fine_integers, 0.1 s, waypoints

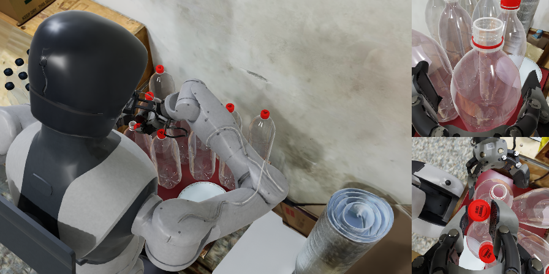R 276 116 363, -30 66 -69, 91 41 0, 28. L 295 170 262, 59 -81 -8, -81 -59 0, 111. Camera -210 -459 1356, 47 31 -82, 55 -83 0
27627,11554,36256,-13011,-20213,-5580,2828,29523,17043,26239,17254,-8830,16021,11114

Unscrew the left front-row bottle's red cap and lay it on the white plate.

26001,8436,36675,-14192,-19684,-6032,0,29726,16807,28955,17253,-8692,16141,11160
